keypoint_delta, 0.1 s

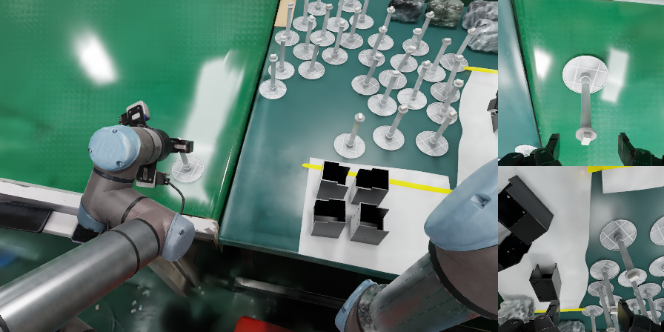R 606 662 546, 21 78 58, -94 0 34, 65. L -222 713 516, 9 79 60, -99 0 15, 65. Camera 880, -3 85 53, 100 4 0

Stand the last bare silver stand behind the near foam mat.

R500500500504500499495500502 L502512511496500500505500499
